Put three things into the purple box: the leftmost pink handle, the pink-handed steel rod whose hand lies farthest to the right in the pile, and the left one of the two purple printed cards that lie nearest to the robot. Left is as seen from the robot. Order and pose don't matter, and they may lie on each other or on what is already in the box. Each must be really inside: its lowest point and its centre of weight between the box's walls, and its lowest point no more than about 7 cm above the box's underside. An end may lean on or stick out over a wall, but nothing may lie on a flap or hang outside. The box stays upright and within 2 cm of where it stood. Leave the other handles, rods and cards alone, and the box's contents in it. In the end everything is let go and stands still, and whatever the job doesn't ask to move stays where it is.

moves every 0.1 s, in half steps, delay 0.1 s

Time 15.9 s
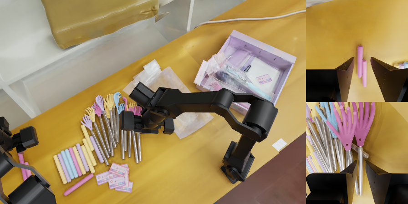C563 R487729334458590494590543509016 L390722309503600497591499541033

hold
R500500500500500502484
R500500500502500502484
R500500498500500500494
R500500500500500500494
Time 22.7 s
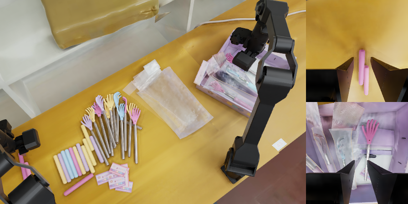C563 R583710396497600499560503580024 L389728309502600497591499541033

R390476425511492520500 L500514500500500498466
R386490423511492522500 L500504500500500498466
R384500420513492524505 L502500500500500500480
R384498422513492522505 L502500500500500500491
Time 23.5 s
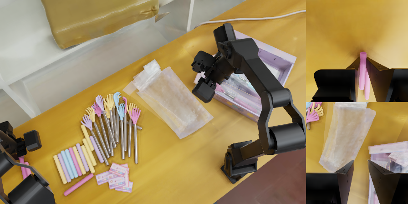C563 R541704368470595514551504586028 L389730309503600497591499541009

R386498421513492522505 L500444500
R386498421513492522505 L500450500
R386496421513492522500 L500474502
R386498423513494522500 L500492500
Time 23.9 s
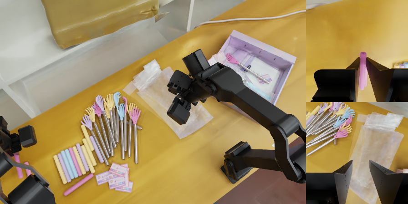C563 R515704350454586521545502589032 L389720309503600497591499541009

R399498431511494520500
R412498439510494518500
R439498459506496513500
R462500472505498507500
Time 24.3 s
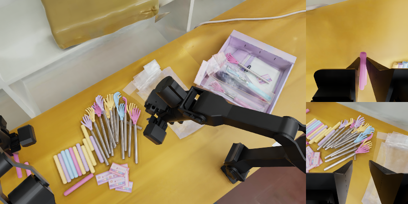C563 R496703338443578526541500591032 L389720309503600497591499541009

R483502489
R495502495
hold
hold
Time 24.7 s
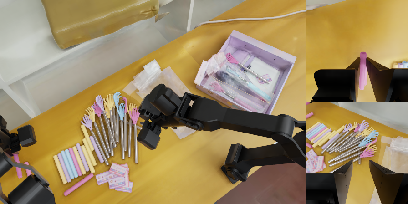C563 R493703336441576527540499591032 L389720309503600497591499541009

hold
L521490509
L540482516
L580468534502494500491
L608458546502488500491
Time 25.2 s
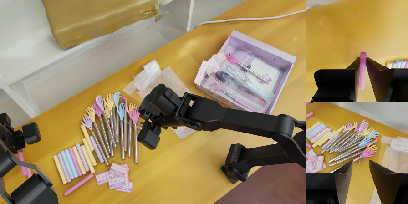C563 R493703336441576527540499591032 L394718312503600496591499542009

L627466555500472500491
L629474559500460500491
L629484559500450500492
L627488559500446500492
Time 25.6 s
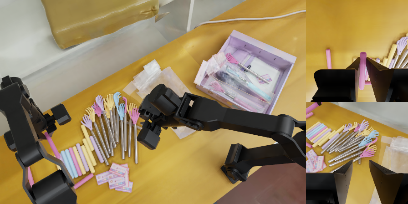C563 R493703336441576527540499591032 L419711323502600496580501560009

L629490559500446500492
L629488559500446502491
L631492556502456500491
L632494552502464500491
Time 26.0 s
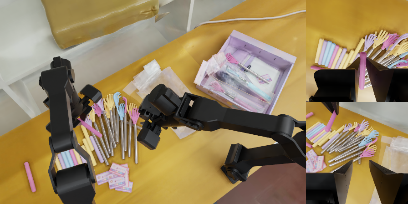C563 R493703336441576527540499591032 L445709335501600496553503585009

L621496542500480500492
L608496534500488500491
L578498522
L549498513
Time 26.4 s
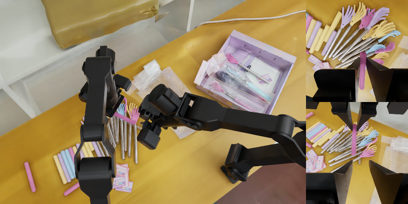C563 R493703336441576527541499591032 L468709343500600496541503591009

L519498507
L506498503
hold
hold
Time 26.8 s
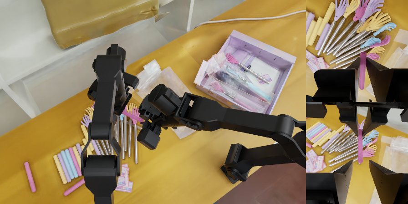C563 R493703336441576527540499591032 L472709344500600496541503591009

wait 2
R493510505
R485518508498504500500
R481526507
R481524507
R485520508
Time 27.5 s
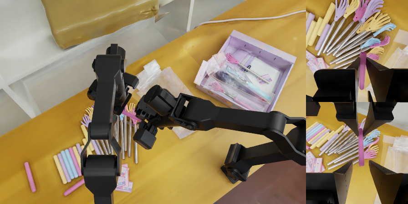C563 R490707337442577527542500591032 L472709344500600497541503591009

R487518506
R493512505502500500467
R498506502502500500467
R502502500500500500482
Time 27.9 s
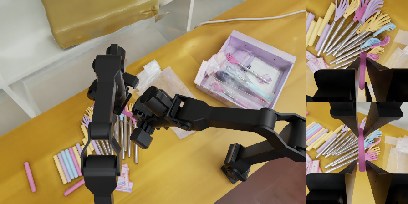C563 R487709338441576527542500591013 L472709344500600497541503591009

R502502500500500500492
R500502500500500500492
R500502500500500498492
hold
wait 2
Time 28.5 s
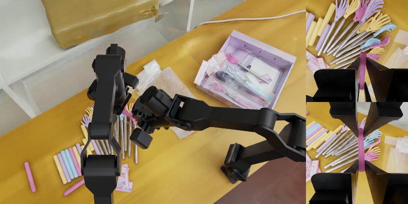C563 R487709338441576527542500591009 L472709344500600497541503591009

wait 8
L500500500500500500526
L498500498500500500526
L500500500500500500522
hold
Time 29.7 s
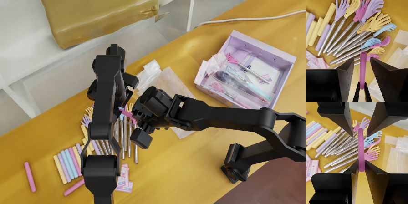C563 R487710338442577527542500591009 L472709344500600497541503591034

hold
hold
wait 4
R523494495 L488482502510504501500
R544486490498502500492 L475462504518506505500
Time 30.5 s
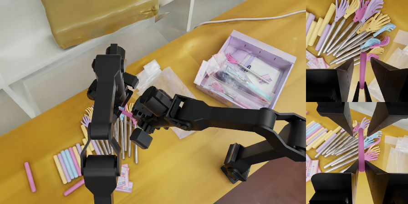C563 R488709338442576528542499591009 L472709344500600497541502591033

R583486516496516499492 L445450474523532520500
R611490541494526497492 L424450442525558534500
R627492557495532495492 L423460432522564540500
R627494559495532495492 L432464439519558535500
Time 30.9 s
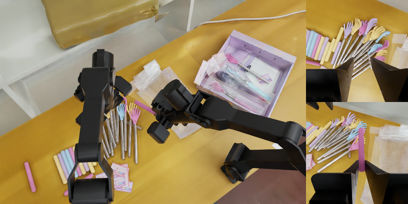C563 R505706343446578533554501584009 L461700337488598515564497577033

R626494561495534495492 L454474459513538524500
R627492559495534495492 L470482473508526517500
R627492559492532497492 L488492488505510509500
R626492561492532497492 L497498495
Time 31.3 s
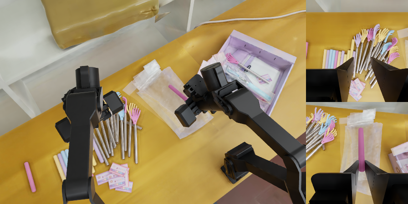C563 R531705355458581541572503569009 L452695330479594527581502558033

R626492561495532495492
R624492561495532495492
R624492561494534497492
R626492561494534497492
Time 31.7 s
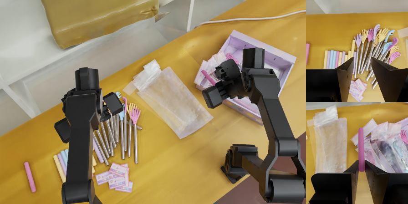C563 R556703367470583546586504550009 L452695329479594527582502558033

R626492561495532495492
R626492561495532495492
R626494561494532497492
R628496561494534497492
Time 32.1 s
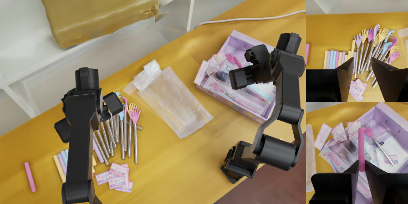C563 R581701379482586548596503529009 L452695329478594528582502558033

R613532553494530497492
R599568545494528497492
R555596524496516497492
R521604505498506498492
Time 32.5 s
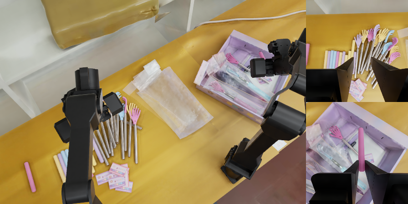C563 R603710388494588547600502509009 L452695329478594528582502558033

R501580496
R498550498
R500520500
R500508498
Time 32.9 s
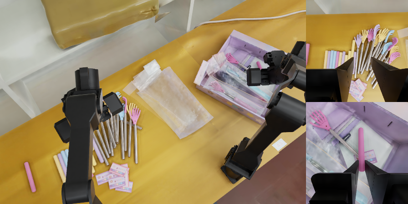C563 R604724388495588547600501508009 L452695329478594528582502558033

hold
hold
R500500500500500500520
R500500500500500500520
R500500500500500500517
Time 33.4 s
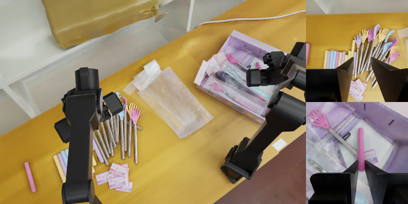C563 R604724388495588547600502508020 L452695329478594528582502558033

hold
hold
hold
hold
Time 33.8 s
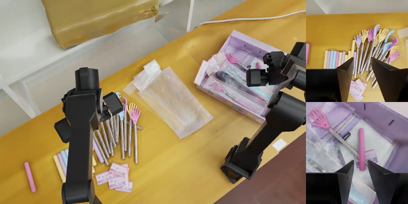C563 R604724388495588547600502508028 L452695329478594528582502558033

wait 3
R500478498
R501458496
R501414494
R501384490
R502380488
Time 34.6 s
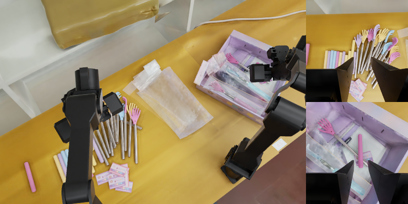C563 R604713388495588547600501508028 L452695329478594528582502558033

R500394488
R499428492
R499454496
R500482498
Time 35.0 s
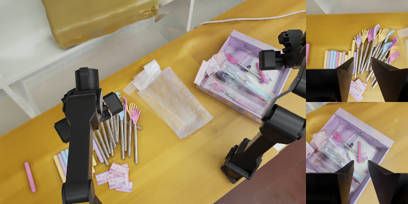C563 R604694386495588547600501508028 L452695329478594528582502558033

R500494500
hold
hold
hold
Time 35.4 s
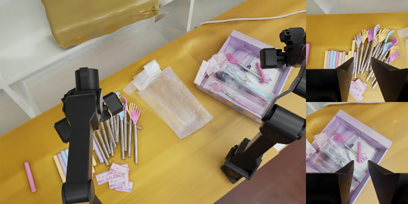C563 R604693386495588547600501508028 L452695329478594528582502558033

hold
hold
hold
hold
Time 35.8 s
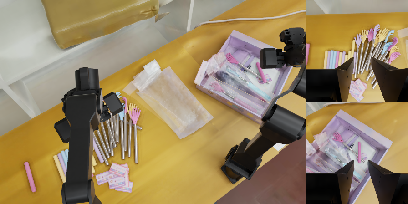C563 R604693386495588547600502508028 L452695329478594528582502558033

hold
hold
hold
hold
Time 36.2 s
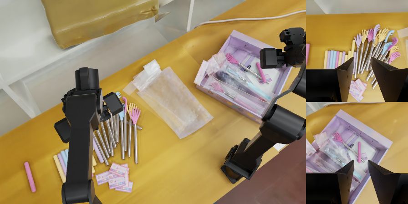C563 R604693386495588547600502508028 L452695329478594528582502558033

hold
hold
hold
hold
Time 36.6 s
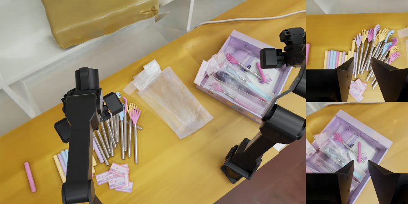C563 R604693386495588547600502508028 L452695329478594528582502558033

done
